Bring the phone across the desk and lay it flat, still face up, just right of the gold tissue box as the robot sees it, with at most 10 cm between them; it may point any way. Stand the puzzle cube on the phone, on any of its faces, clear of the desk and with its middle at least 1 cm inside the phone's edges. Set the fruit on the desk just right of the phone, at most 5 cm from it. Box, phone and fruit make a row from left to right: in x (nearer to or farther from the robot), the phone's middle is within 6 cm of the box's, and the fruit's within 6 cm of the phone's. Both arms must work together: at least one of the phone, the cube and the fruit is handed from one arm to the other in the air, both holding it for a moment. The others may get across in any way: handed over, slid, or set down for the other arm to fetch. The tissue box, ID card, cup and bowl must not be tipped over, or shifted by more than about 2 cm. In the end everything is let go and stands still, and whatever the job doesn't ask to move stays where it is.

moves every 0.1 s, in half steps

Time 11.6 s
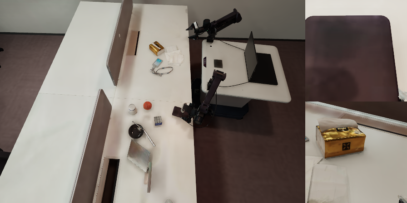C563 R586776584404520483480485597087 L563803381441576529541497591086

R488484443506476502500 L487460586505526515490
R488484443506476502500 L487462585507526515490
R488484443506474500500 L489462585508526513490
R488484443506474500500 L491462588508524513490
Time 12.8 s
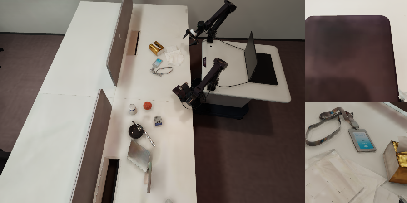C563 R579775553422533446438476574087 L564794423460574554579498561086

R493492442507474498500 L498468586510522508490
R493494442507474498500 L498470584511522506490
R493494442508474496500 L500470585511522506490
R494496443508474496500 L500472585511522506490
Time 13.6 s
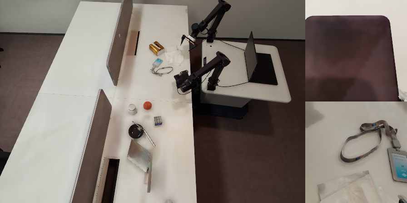C563 R575775533444543430417473550087 L565789451478574564594499533086

R496498444508474494500 L501472583512520502490
R496498444508474494500 L503472584512520502490
R498498444508474494500 L503470584512520502490
R499498447508474494500 L501468583512520502490
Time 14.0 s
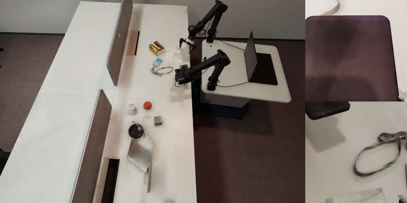C563 R573775522456549425410474536087 L566787465489574567598498518086

R500498445508474496500 L501468583510520501490
R499500447508474496500 L501470581510518501490
R502500452508476496500 L502472573512516502490
R504498465506482496500 L502474556512512502490
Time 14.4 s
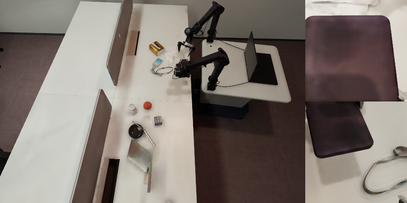C563 R571776513468554422406475522087 L566785477498574567600499504086

R505496472503484497500 L500476549511510500490
R505498474503486497500 L501478545511508498490
R504496476503486497500 L503478541511508498490
R505496480501488496500 L503478535511506500490
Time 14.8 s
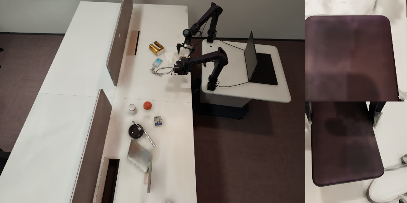C563 R570776509474556422404476515087 L566784483502574567600499498086

R506496483501490498500 L504480531511504500490
R507496487501492498500 L503482527511504498490
R507496487501492498500 L502480526513504498490
R507494486501492498500 L503480529513504498490
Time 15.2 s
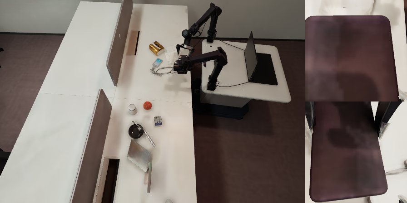C563 R570776507477558422403476511087 L566784485504574567600499495086

R507494486501492498500 L504480531513504498490
R507494487499492497500 L503480527511502498490
R507496492 L504482520511500498490
R508496496 L503482516513500500490
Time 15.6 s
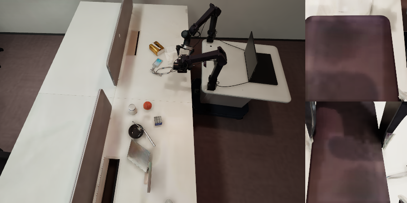C563 R570776506479558421403477509087 L566783487505574567600498494086

R506494496 L504482514513500500490
R506494496 L504482514511500498490
R505494498 L504482514511500498490
R505496498 L504484514511500498490
